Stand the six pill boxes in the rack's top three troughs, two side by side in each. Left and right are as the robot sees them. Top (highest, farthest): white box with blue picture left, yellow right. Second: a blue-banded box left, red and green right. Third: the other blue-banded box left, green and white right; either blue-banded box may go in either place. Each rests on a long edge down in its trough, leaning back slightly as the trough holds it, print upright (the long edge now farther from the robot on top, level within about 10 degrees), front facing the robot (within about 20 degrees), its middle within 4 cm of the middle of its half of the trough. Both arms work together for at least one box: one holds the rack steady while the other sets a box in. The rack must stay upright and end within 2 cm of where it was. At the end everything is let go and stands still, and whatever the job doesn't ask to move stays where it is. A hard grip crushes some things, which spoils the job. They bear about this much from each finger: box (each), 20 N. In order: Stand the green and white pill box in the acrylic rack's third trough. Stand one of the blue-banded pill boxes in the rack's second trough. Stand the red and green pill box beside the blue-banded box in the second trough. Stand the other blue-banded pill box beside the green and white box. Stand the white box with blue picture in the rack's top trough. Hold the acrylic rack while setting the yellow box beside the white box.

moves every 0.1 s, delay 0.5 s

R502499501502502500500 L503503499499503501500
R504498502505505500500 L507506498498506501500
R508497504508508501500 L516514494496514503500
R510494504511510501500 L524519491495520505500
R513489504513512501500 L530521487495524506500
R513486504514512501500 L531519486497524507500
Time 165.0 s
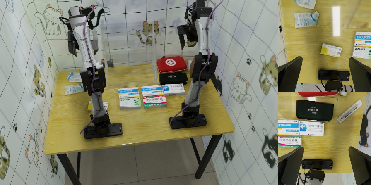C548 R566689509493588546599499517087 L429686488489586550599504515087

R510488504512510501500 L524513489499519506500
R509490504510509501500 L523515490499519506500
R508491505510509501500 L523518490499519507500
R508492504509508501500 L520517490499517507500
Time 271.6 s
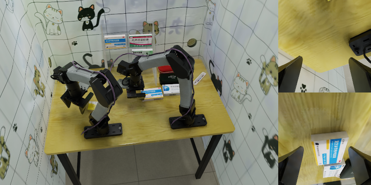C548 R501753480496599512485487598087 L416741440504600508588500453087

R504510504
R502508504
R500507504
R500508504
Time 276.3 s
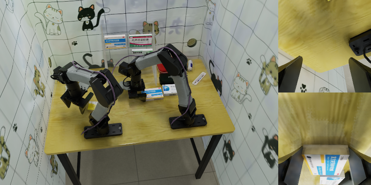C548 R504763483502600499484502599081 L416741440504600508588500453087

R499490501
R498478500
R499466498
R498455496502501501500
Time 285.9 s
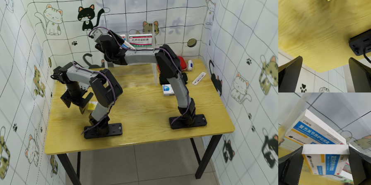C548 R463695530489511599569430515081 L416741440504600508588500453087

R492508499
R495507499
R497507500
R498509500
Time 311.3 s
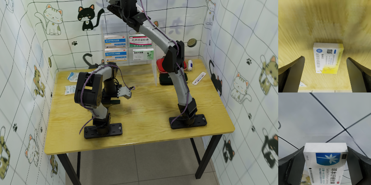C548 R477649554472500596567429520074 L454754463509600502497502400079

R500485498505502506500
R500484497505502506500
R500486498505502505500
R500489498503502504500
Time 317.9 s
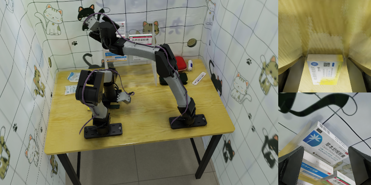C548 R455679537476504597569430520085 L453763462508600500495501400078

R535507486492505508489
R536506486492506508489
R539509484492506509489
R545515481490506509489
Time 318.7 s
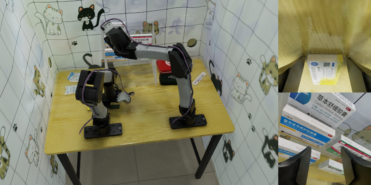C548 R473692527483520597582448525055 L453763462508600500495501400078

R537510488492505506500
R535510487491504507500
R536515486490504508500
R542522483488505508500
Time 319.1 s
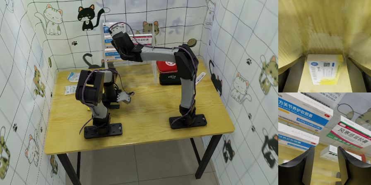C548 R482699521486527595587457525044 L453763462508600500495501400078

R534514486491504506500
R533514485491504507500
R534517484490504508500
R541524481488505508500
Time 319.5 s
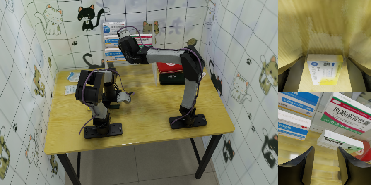C548 R491706518489534593591465524044 L453763462508600500495501400078

R533515486491504506500
R531515485491504506500
R532519483490504507500
R539525480488505507500
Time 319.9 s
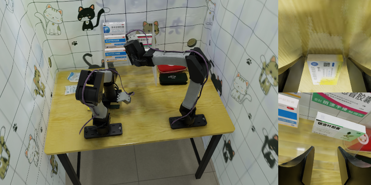C548 R498712514490540591593472523044 L453763462508600500495501400078

R532517484491504506500
R530517484490504507500
R531520483489504508500
R534523482488504508500
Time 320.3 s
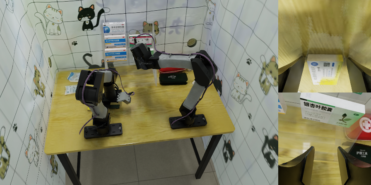C548 R506719511491547588596480521044 L453763462508600500495501400078

R530522484488504508500
R524521488488503508500
R516520498490502506500
R509519505493501504500
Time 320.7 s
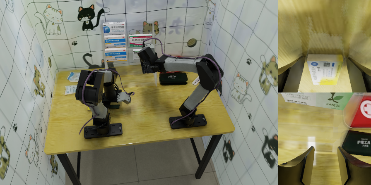C548 R514726507491554584598489518044 L453763462508600500495501400078

R502515510496499503500
R499514513498498502500
R500511512
R500506510
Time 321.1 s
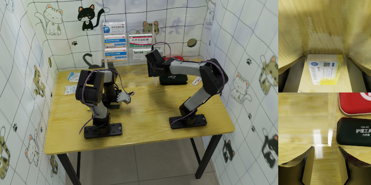C548 R523734505492561578599497513044 L453763462508600500495501400078

R500503509
R501503508
R503504507
R503504507
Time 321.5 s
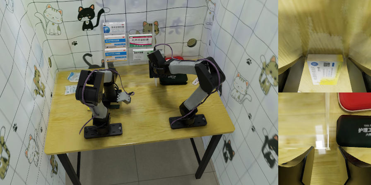C548 R524740508491565575599501511044 L453763462508600500495501400078

R504503505
R504502503
R504502503
R504501501
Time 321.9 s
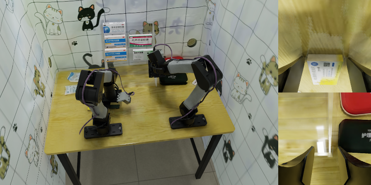C548 R523742511490565576599502512044 L453763462508600500495501400078

R505502501
R505500500
R506500500
R506501499499499498494
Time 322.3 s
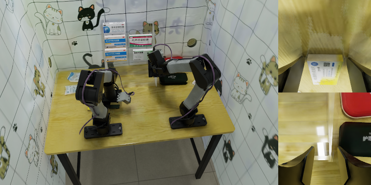C548 R522743512490564576599502512044 L453763462508600500495501400078

R506501499499499498494
R505500499499499498489
R503500498499499499489
R502499498499500499489
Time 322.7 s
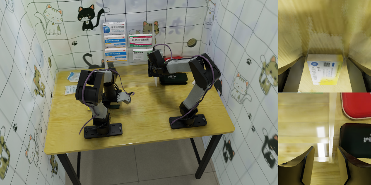C548 R522743513489564576599502512044 L453763462508600500495501400078

R501499498499500499489
R502499498499500499489
R501499498500500500489
R501498499500500500490
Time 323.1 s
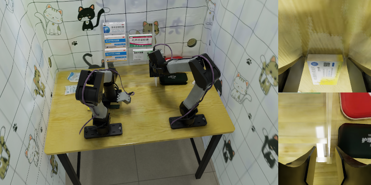C548 R523744513490564576599501512033 L453763462508600500495501400078

R500498500500500500492
R500498500500500501494
R498498500501500501495
R497497500
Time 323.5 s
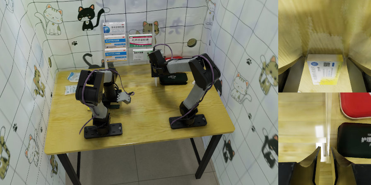C548 R523744513490565575599500513015 L453763462508600500495501400078

R497498500
R498498500
R499498500500500501504
R499498500
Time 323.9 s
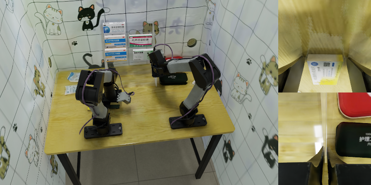C548 R524744513491565575599500512004 L453763462508600500495501400078

R499498500
R499498500
hold
R499499501
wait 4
L500500500500499500494
L500500500500500500494
L500500500500500500489
L500500500500500500489
L500500500500499500489
L500500500500500500489
L500500500500500500489
L500500500500500500494
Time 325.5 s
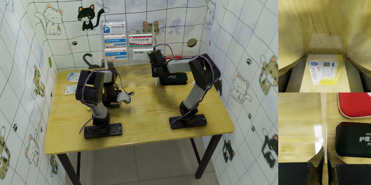C548 R524744513491565575599500512004 L453763462508600500495501400070

L500496500500500500494
L500492500500500500494
L501482502501499499504
L501472505
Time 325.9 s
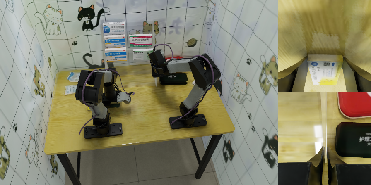C548 R524744513491565575599500512004 L453763462508600500495501400061

L506462515507496497500
L509458521511494495500
L515454529514491493500
L520451536516489491500
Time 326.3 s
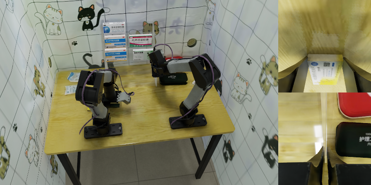C548 R524744513491565575599500512004 L453762460508600499495500400061

L524447543518488490500
L528445547520488488500
L530443548521488488500
L530441551521488487500
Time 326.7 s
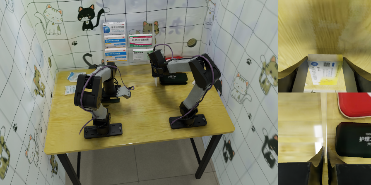C548 R524744513491565575599500512004 L453752465509599508498508400061

L531440553522487487500
L529441556522487487500
L530441556524487487500
L530438558525486488500
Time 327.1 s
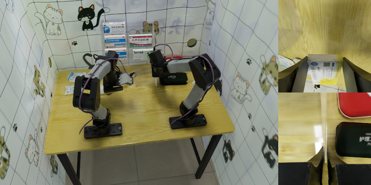C548 R524744513491565575599500512004 L458737476513596526510525404061

L531435557527486488500
L524449546522489490500
L523448544523489490500
L524444546524488489500
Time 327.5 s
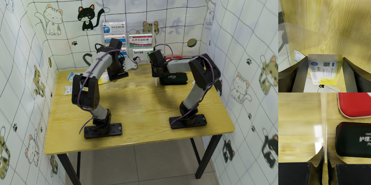C548 R524744513491565575599500512004 L465721487519588543524538411061

L530432553528487488500
L524443545524490489500
L523441547525489488500
L524438549525488488500
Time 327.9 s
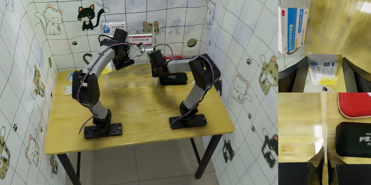C548 R524744513491565575599500512004 L471708498519579559536550421061

L523444544523491489500
L525438548525490488500
L524435551527489488500
L523442545524491489500
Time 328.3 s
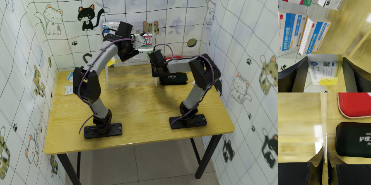C548 R524744513491565575599500512004 L477696507516567572546559434061

L524438547525490487500
L524433549526489487500
L522439543524491488500
L523437546526491487500
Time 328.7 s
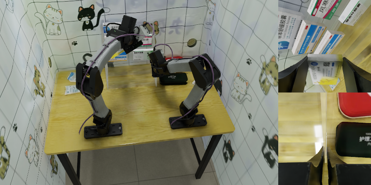C548 R524744513491565575599500512004 L481684517512556582554566447061

L523435549526490487500
L521440543524492487500
L522440546526491487500
L520440548526490487500
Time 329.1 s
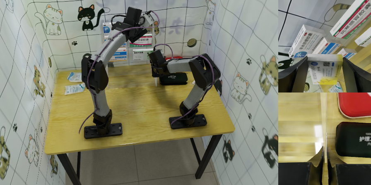C548 R524744513491565575599500512004 L486674527508544589560569460061

L521438551528489486500
L519448546526490486500
L513468530520493489500
L511477519516496491500
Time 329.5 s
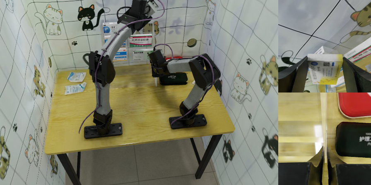C548 R524744513491566575599500512004 L490663538503531595567570475061

L509482512514498492500
L510485510512499493500
L510489509511500494500
L510486507511500494500
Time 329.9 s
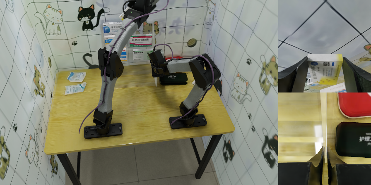C548 R524744513491566575599500512004 L494653552495515599572569493061

L509485506511500494500
L508478504512500493500
L507475503512500493500
L507473502512500493500
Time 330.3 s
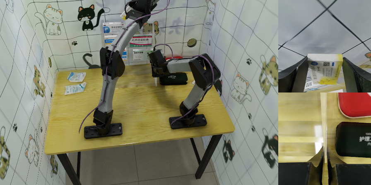C548 R524744513491566575599500512004 L495654555493511599574568498061

L507474501512500493500
L507474501512500493500
L507474501512500493500
L506477501511500494500
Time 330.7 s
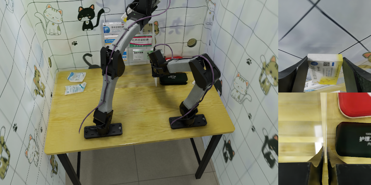C548 R524744513491566575599500512004 L495657556492512599573568497061

L504480501509500495500
L502484502507500496500
L500487501505500497500
L500491501504500498500
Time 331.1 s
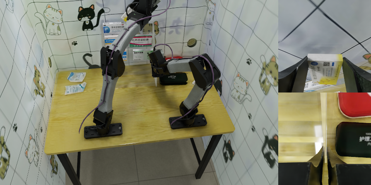C548 R524744513491566575599500512004 L496656556492510599574567499061

L500494500
L500497500
hold
hold
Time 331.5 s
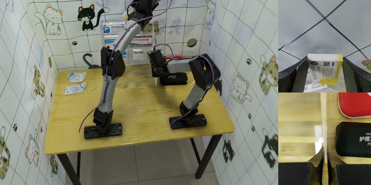C548 R524744513491566575599500512004 L497652557492505600576565503061

hold
hold
hold
hold
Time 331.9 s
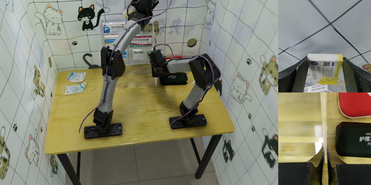C548 R524744513491566575599500512004 L497650557492501600578563505061

hold
hold
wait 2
L500502499
L501505500
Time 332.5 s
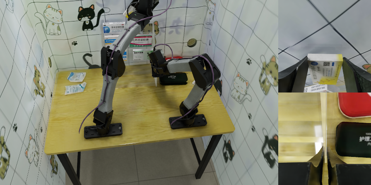C548 R524744513491566575599500512004 L497651557492502600577563505061

L502506501500501499500
L502504502
L503502501502500497500
L503501501502500497500
L504499501503501497500
L504499500503500497500
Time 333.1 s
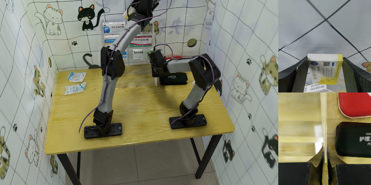C548 R524744513491566575599500512004 L497653557492503600577564504061

L505500500503500497500
L506499499503500497500
L505500499503500497500
L504499499503500497500
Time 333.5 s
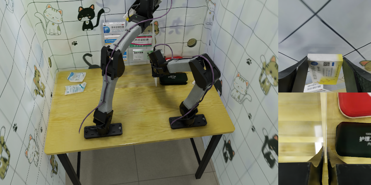C548 R524744513491566575599500512004 L498656558493505600576565503061

L503499499503499497500
L503499499503499497500
L503499499503499497500
L503500499502499497500
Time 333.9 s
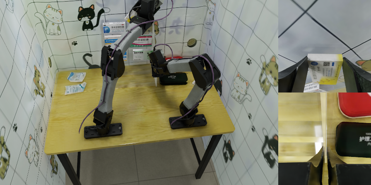C548 R524744513491566575599500512004 L500659558493505600576565502061

L502500499503499497500
L502499499503499497500
L501501499502500497500
L501501499502500497500
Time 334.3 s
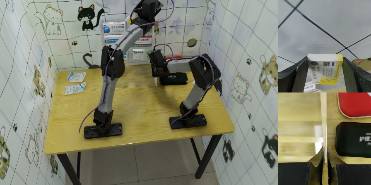C548 R524744513491566575599500512004 L501661558493505600576565502061

L500500499503500497500
L500500499503500496500
L501500499503500496500
L501498499503500496500
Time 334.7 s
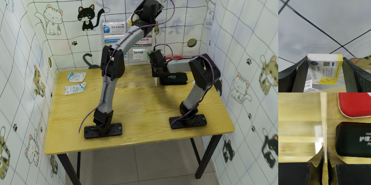C548 R524744513491566575599500512004 L502663558493505600576565502061

L501499499503500496500
L501500499503500496500
L501500499503500496500
L501500499503500496500
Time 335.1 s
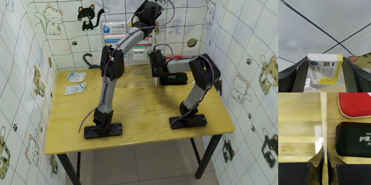C548 R524744513491566575599500512004 L502666557493505600576565502061

L500500499503500496500
L500499499503499496500
L500499499503499496500
L500499499503500496500
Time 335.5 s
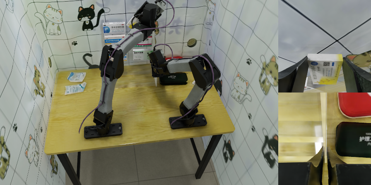C548 R524744513491566575599500512004 L502668557493505600576565502061

L500499499502500497500
L500500499502500497500
L500500499503500496500
L500501499503500496500
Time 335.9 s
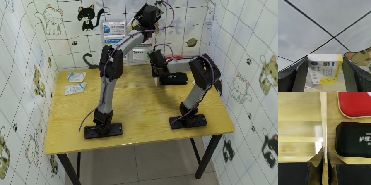C548 R524744513491566575599500512004 L502670557493505600576565502061

L501499500502500497500
hold
hold
hold
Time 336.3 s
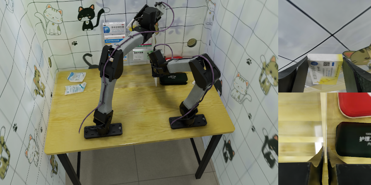C548 R524744513491566575599500512004 L502672557493504600576565503061

hold
hold
hold
L501500501501500498514
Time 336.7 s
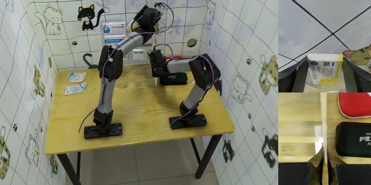C548 R524744513491566575599500512004 L501672556493503600577564503061

L502500501501500499512
L504502501500500499508
L506504501
L507505501
L507506501
L507505497
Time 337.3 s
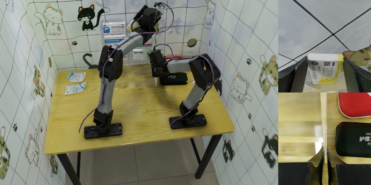C548 R524744513491566575599500512004 L502671556493502600578562504073

L507505493
L509504484
L510504476
L508499472
